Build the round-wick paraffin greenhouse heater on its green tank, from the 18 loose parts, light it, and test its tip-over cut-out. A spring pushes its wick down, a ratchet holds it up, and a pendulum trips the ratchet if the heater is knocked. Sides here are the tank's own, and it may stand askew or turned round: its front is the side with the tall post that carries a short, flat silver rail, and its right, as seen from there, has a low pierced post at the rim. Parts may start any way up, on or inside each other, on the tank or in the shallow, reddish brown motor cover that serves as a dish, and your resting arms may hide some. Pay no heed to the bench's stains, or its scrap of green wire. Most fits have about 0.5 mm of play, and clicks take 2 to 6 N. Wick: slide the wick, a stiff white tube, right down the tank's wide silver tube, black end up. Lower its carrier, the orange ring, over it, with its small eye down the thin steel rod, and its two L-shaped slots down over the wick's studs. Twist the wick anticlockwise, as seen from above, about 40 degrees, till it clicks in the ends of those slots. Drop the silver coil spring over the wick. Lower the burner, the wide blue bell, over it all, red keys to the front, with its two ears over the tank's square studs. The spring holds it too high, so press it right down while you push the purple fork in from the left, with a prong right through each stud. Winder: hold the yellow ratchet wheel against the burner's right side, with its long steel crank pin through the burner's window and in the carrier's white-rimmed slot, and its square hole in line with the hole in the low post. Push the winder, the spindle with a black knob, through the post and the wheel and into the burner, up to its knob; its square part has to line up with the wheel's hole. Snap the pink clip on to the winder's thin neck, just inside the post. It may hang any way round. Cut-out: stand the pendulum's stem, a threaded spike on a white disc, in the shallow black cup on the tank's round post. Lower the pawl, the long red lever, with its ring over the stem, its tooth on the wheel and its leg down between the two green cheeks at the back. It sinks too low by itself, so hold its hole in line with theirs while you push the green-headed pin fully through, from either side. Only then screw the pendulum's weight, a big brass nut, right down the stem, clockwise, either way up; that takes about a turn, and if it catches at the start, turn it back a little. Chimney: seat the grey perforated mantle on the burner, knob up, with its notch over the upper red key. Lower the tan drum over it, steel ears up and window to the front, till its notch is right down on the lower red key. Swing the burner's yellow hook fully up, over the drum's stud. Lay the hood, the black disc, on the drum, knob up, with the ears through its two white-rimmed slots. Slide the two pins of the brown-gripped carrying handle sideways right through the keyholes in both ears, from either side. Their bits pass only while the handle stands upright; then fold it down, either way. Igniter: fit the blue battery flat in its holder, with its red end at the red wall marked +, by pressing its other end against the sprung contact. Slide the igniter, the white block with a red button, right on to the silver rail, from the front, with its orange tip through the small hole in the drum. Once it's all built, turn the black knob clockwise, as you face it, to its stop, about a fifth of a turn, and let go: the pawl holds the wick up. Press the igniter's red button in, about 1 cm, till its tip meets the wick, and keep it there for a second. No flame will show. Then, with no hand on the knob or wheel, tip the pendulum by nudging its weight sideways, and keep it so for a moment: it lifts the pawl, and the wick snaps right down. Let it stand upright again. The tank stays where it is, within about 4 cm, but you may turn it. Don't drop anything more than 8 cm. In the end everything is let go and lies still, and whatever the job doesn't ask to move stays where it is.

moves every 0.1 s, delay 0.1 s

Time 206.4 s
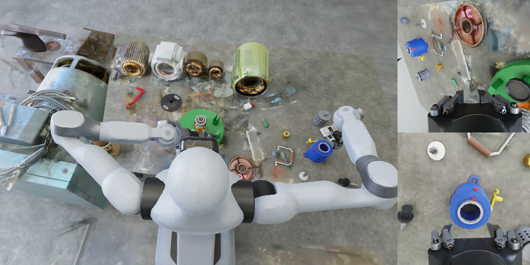C562 R676790387521597509458501591065e643683296 L524772383572564527431572510023e389694352

L519481496480490481500e495514495
L516478501479488480500e495515494
L513475509479486479500e494514493
L508476516480485480500e495514493
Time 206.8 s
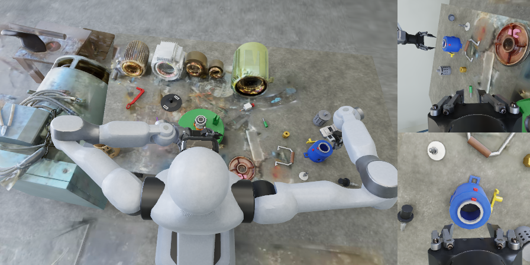C562 R676790387521597509458501591065e643683296 L533763380586546521461587470023e386701350

L503476524481484480500e495514493
L497477531481482480500e495514492
L491481537481480481500e495514492
L484486542481479481500e495513491
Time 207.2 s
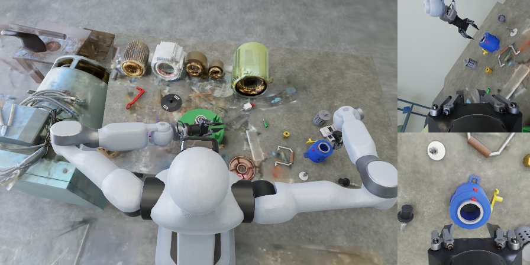C562 R676790387521597509458501591065e643683296 L534754389590529532494582443023e384705347

L477492545481478482500e495512491
L469498548481477484500e495512490
L464504548482476485500e495512490
L457512547482475486500e495511490
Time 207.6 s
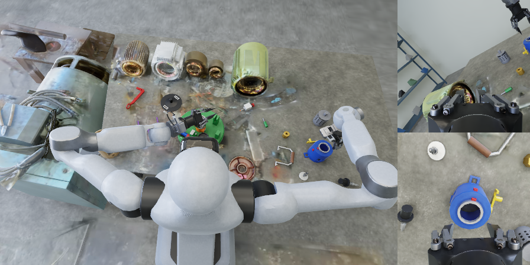C562 R676790387521597509458501591065e643683296 L524749410580518558541555427023e382711343

L452521542481475488500e495510490
L448526538482475490500e495510490
L446532532482475491500e496509490
L443538526482475492500e496509490
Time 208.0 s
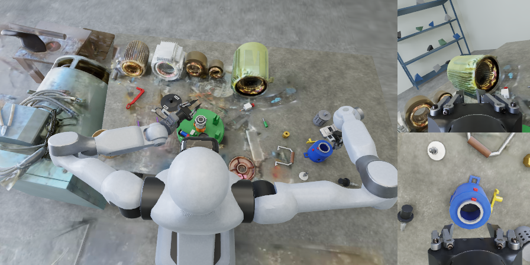C562 R676790387521597509458501591065e643683296 L505759426558526578574525437023e380715339

L442541519482476494500e496508490
L442544511482477495500e496507490
L443545504483477496500e496507490
L445547497483478497500e497506491
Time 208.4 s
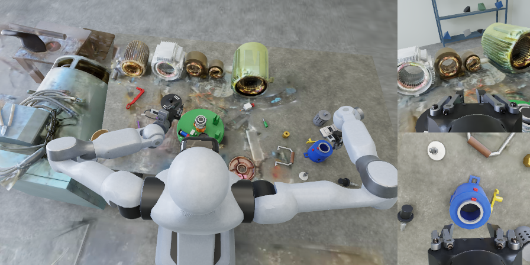C562 R676790387521597509458501591065e643683296 L485773432535542584591506459023e379717335

L449546490483480498500e497505491
L451543486484481499500e497505491
L456541481484483499500e497504491
L460538477485484500500e497504492
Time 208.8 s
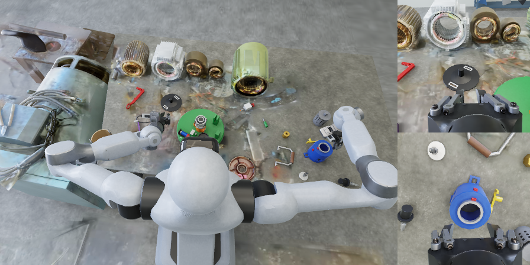C562 R676790387521597509458501591065e643683296 L465791428512562578599496487023e377719332

L463534476486485501500e497503493
L469531474487487500500e498503493
L471527475488489500500e497502492
L475524476489490500500e498502494
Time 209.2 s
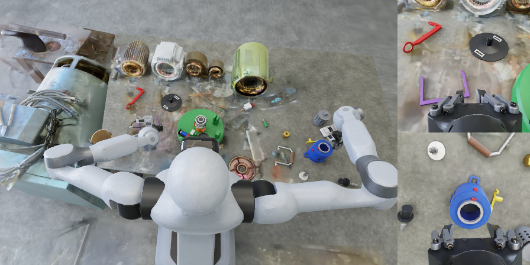C562 R676790387521597509458501591065e643683296 L451804419497577564600496509023e376721329

L479519478491491501500e499502496
L484515481492493501500e499502497
L488512484493495500500e499501497
L490508489495496500500e499501497
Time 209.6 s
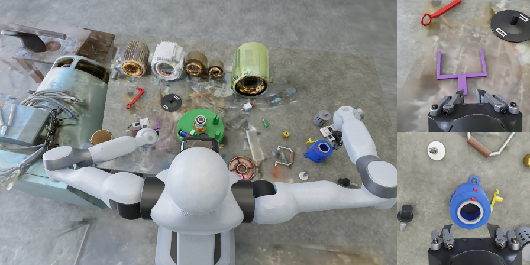C562 R676790387521597509458501591065e643683296 L444812411490584553598498521023e376721328

L493505494498498501500e500501498
L497503498e500500500
L498502498
hold
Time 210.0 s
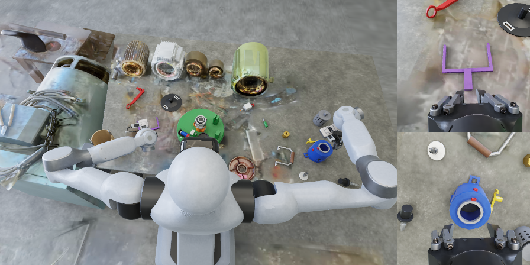C562 R676790387521597509458501591065e643683296 L442813409488586550597500523023e376721327

hold
hold
L498501503499500500513
L498503505499500500513
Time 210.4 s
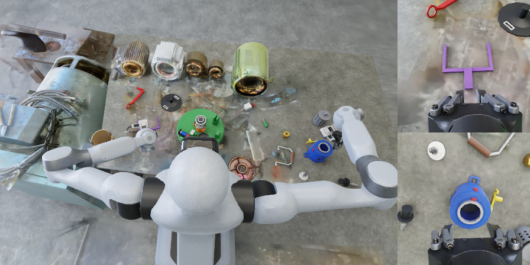C562 R676790387521597509458501591065e643683296 L441813409488586550597500523025e376721327

L498503508500500500508
L499504507
L498503507
L499503507
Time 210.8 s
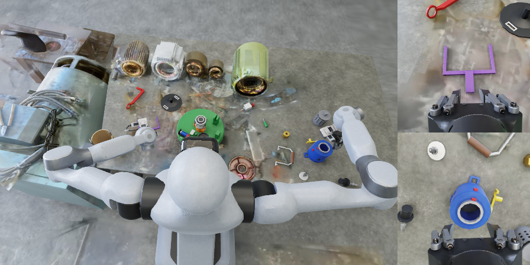C562 R676790387521597509458501591065e643683296 L440815411488586549597500523035e376722328

L499503508
L499503507
L499504506
L500506505
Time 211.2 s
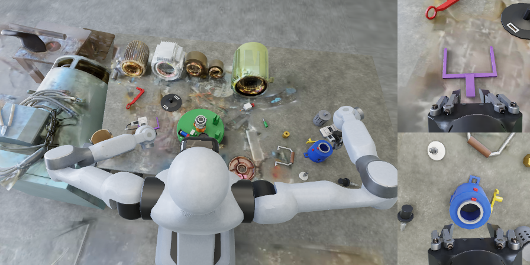C562 R676790387521597509458501591065e643683296 L440816414488586549597500523035e377722329

L500507504
L499508502
L499508502
L499508503
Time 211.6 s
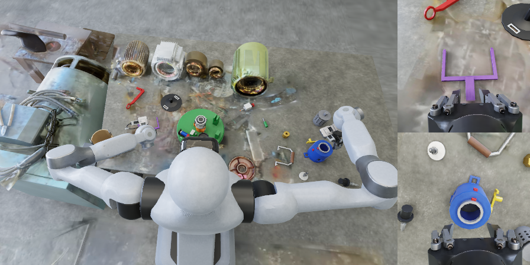C562 R676790387521597509458501591065e643683296 L439818416488586550597500523035e377723330

L500509503
L500509502
L500509502
L499506502
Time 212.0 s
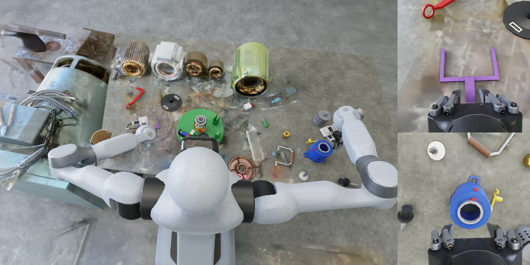C562 R676790387521597509458501591065e643683296 L439821417488586550597500523035e378724331

L500504501499500499464
L501502500499500499464
L500501500500500500477
L500501499500500500483
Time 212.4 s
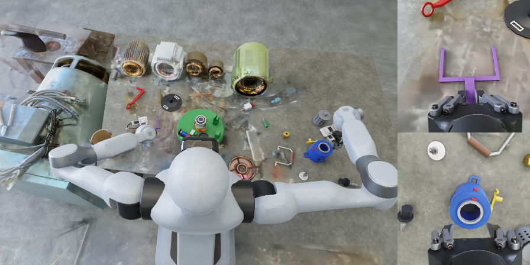C562 R676790387521597509458501591065e643683296 L439822417489586549597499523018e378725331

L500501499500500500483
L501501499499500500483
hold
hold
hold
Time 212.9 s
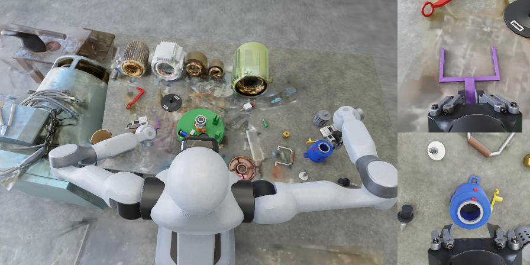C562 R676790387521597509458501591065e643683296 L439822417489586549597500523018e378724331

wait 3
L500483500
L500466500
L500472503
L501489503
hold
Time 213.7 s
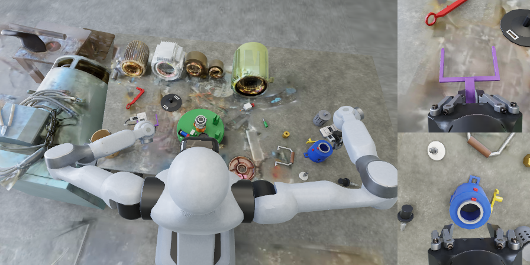C562 R676790387521597509458501591065e643683297 L439813417489587549597500523018e377722330

hold
R499502500500500500513
R499503500500500500513
R498504500500500500509
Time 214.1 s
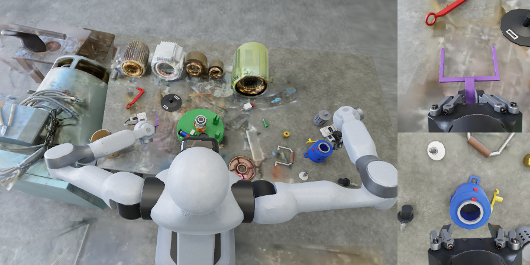C562 R676791387521597509458501591072e643684296 L439813417489587549597500523018e377722330

R498505500e502510496
R498505500e502511495
R497506499
R498505500
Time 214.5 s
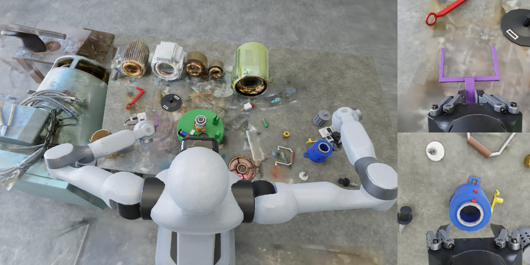C562 R676792387521597509458501591078e644686296 L439813417489587549597500523018e377722330

R498506499
R498505499
R498505500
R498505500501500501500
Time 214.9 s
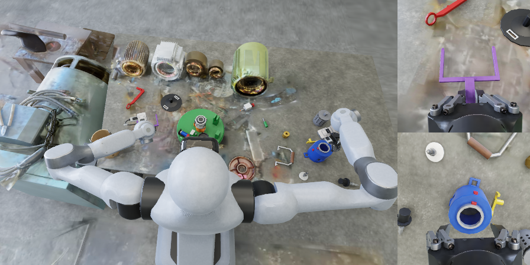C562 R675794386521597509458501591078e644686296 L439813417489587549597500523018e377722330

R498505500
R498504500
R499504500
R500504500
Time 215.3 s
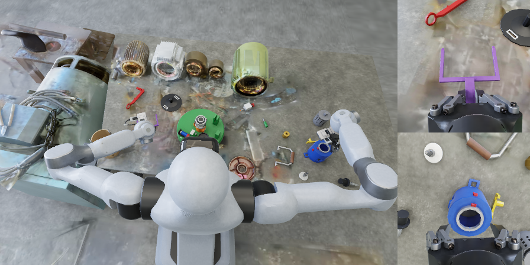C562 R675796386520597510458500591078e644687296 L439813417489587549597500523018e377722330

R501505500
R501505500
R501505500
R501504501
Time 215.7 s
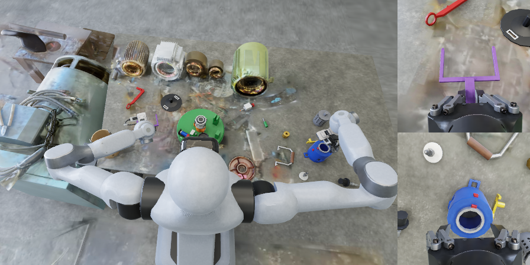C562 R675798386520597510458500591078e644686297 L439813417489587549597500523018e377722330

R502504500
R501505500
R501505500
R501504501
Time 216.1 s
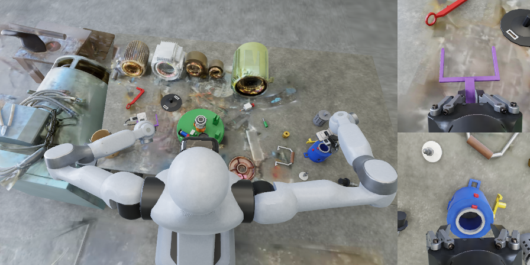C562 R675800387520597510458500591078e644686299 L439813417489587549597500523018e377722330

R501505501
R501505500
R501505500
R501504501
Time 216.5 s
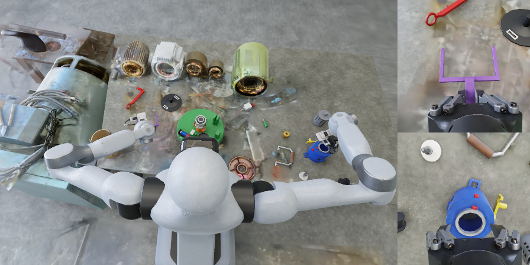C562 R676801387520597510458500591078e643685300 L439813417489587549597500523018e377722330

R501504500
R501502500500500500460
R500501500500500500460
R500500501500500500460
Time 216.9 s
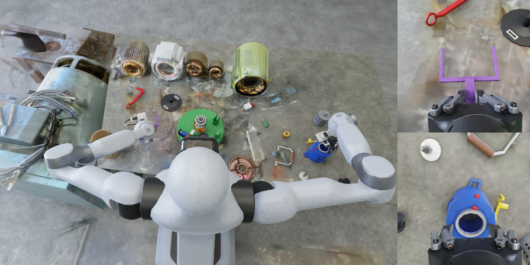C562 R676803387520597510458500591064e643685301 L439813417489587549597500523018e377722330

R500500500500500500460
R500500500500500500460
R500500500500500500460
hold
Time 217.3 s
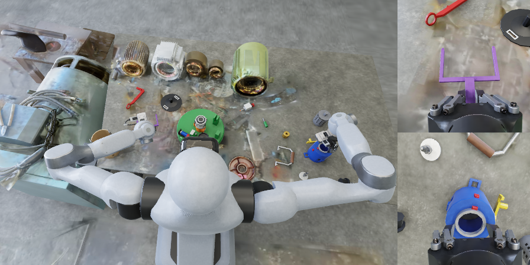C562 R676803387520597510458500591061e643685301 L439813417489587549597500523018e377722330

hold
R500483500
R500465500
R499474505
R498491505
hold
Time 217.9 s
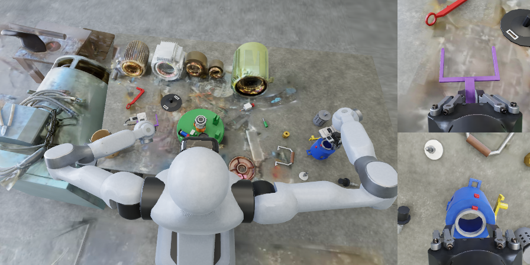C562 R676794387520597510458500591061e644686297 L439813417489587549597500523018e377722330

hold
R498492508501499500490e499496503
R492474529504497499490e496485512
R478450557508494498490e491470525
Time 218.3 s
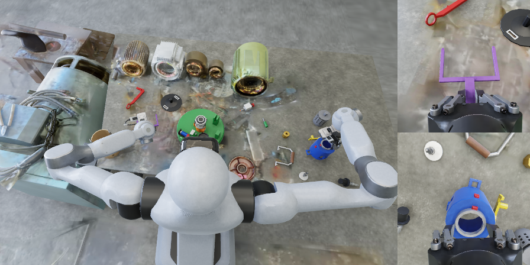C562 R675792389520597510457499590061e643684299 L439813417489587549597500523018e377722330

R456432582510490498490e484460538
R427427597511486499490e476457549
R394432602511482502490e467459557
R363445594509479505490e460465562
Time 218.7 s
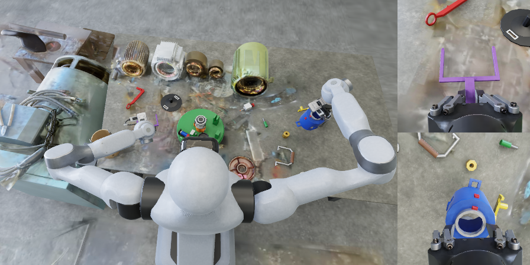C562 R645761429516594530441485579061e634668317 L439813417489587549597500523018e377722330

R413473551504487503490e475483537
R404483539502487504490e473488536
R369488538501483508490e462489547
R396486529502485506490e471491533
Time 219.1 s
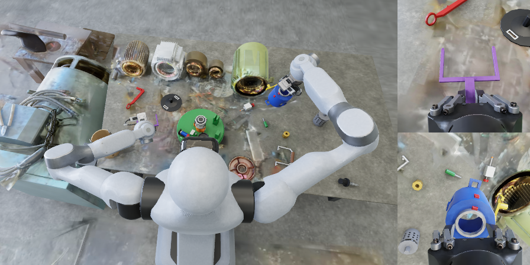C562 R595750450500593537426476562061e622660334 L439813417489587549597500523018e377722330

R417495513500489505490e476497525
R412502507498490506490e474499528
R417497505499489506490e476498523
R471499502500496503490e492500507
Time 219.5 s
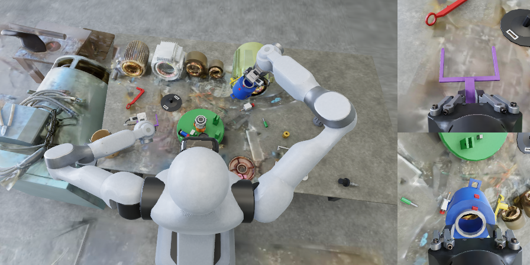C562 R562749453488593535419470550061e611658346 L439813417489587549597500523018e377722330

R498501501
hold
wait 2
R482504495499498497490e492499506
R439515478496490490490e472499522
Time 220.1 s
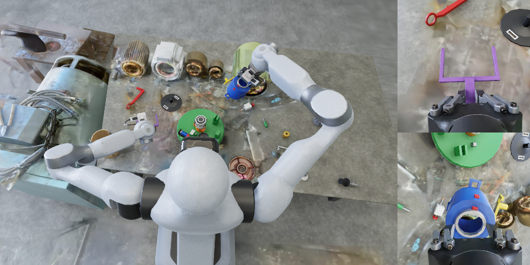C562 R560749453489593535419472551061e605658350 L439813417489587549597500523018e377722330

R390527452493480484490e448500537
R370534428492475483490e434505542
R388532421493476485490e437509535
R429522440495483490490e457509522
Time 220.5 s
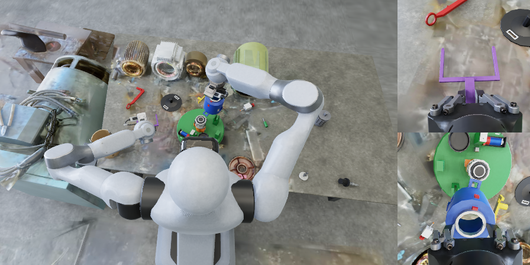C562 R520760432502597525405494529061e590658361 L439813417489587549597500523018e377722330

R472509474498493496490e482505509
R496501496
hold
hold
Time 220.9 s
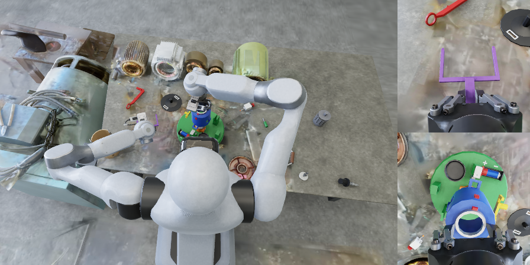C562 R508764421505597523402501519061e580660366 L439813417489587549597500523018e377722330

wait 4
R500502500
R499504500
R499506500
R499506500500500501490
R500505500
R500503499
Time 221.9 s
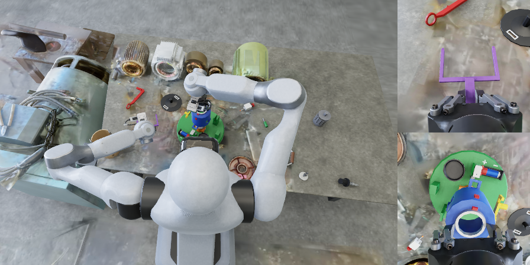C562 R507766422505597523402500520061e580661366 L439813417489587549597500523018e377722330

Re497496499
Re497496499
hold
R499502499
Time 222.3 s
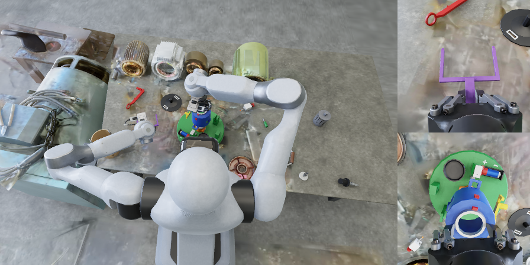C562 R508766422504597523402500520061e580661366 L439813417489587549597500523018e377722330

R499504499
R500505499
R500506500
R500506499
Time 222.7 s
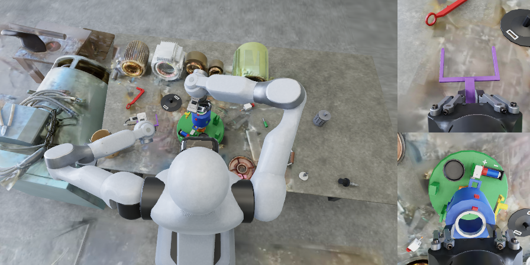C562 R507767422504597523402500520061e580661366 L439813417489587549597500523018e377722330

R500506499
R500506499
R500507499
R499506499
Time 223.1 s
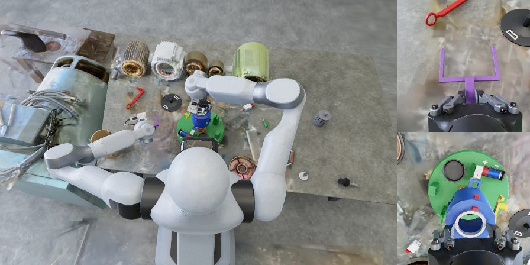C562 R508769422504597523402500520061e580662367 L439813417489587549597500523018e377722330

R499506499
R499506500
R500507499
R500506500
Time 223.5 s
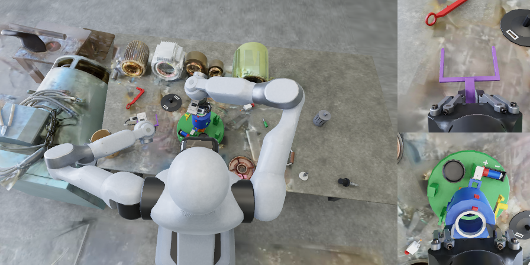C562 R507771422504597523402500520061e580663367 L439813417489587549597500523018e377722330

R500506499
R499506499
R499506499
R500506499
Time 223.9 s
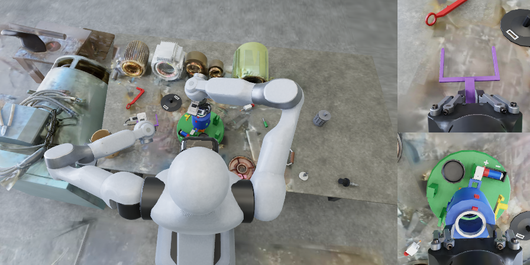C562 R507773422504597523402500520061e579663368 L439813417489587549597500523018e377722330

R500506500
R500505499
R500505499e502508503
R500506500e503508503
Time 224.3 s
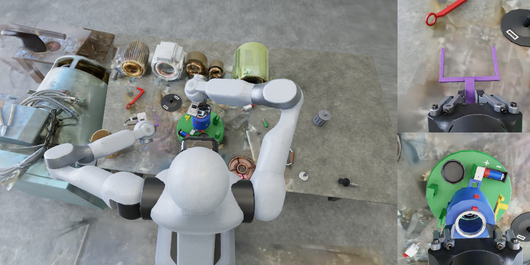C562 R508775422505597523402500519062e579665368 L439813417489587549597500523018e377722330

R499507498
R499505499
R499505500
R500506499
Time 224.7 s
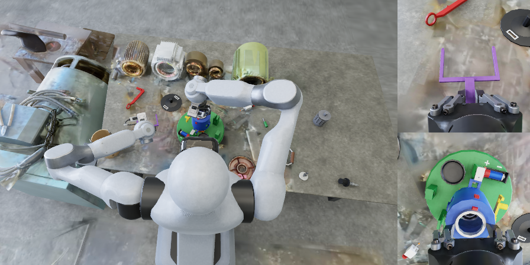C562 R507777422504597523402500520062e580666369 L439813417489587549597500523018e377722330

R500506500
R500506500
R499506499
R500506499
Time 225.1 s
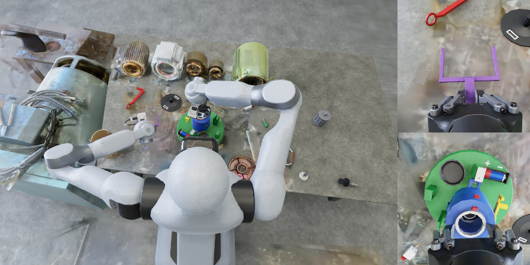C562 R508779422504597523402500520062e580668369 L439813417489587549597500523018e377722330

R500506499e502509503
R500506499e503510503
R499506499
R499505500
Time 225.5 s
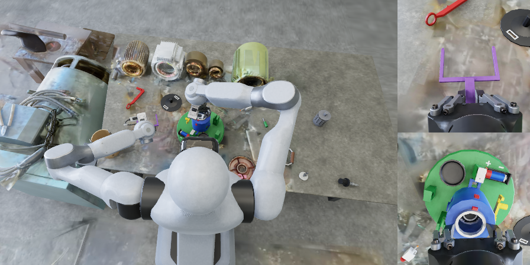C562 R508781421504597523402500519062e580670370 L439813417489587549597500523018e377722330

R500505500
R499505500
R500506499
R500506499
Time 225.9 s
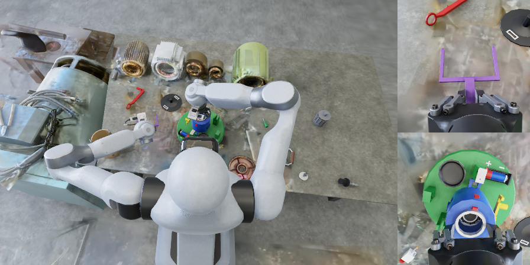C562 R507782422504597523402500520062e580671371 L439813417489587549597500523018e377722330

R500505499
R499503499
R499502499
hold
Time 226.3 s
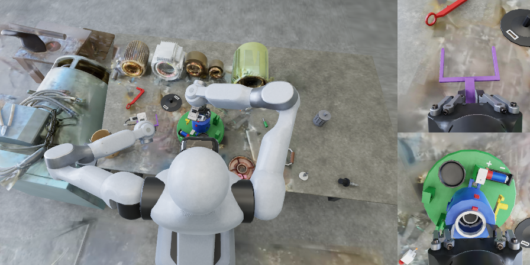C562 R507784421504597523402500520062e580672371 L439813417489587549597500523018e377722330

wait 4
R500502500
R499503500499500500490
R500502500
hold
hold
hold
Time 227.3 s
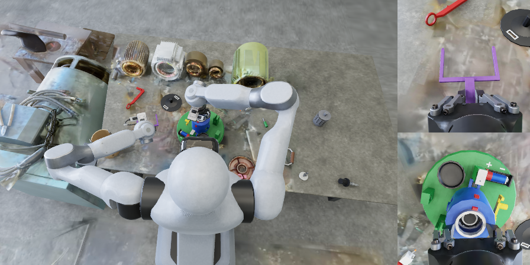C562 R507785421504597522402500519062e579672371 L439813417489587549597500523018e377722330

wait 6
R500502500
R500504500
R500505500
R500504501
R500504500
R500505500
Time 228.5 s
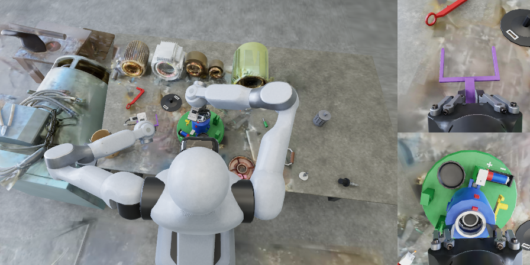C562 R507786421504598522402500520062e579673372 L439813417489587549597500523018e377722330

R500506500e501509503
R500505500e502510503
R500504499
R500504500
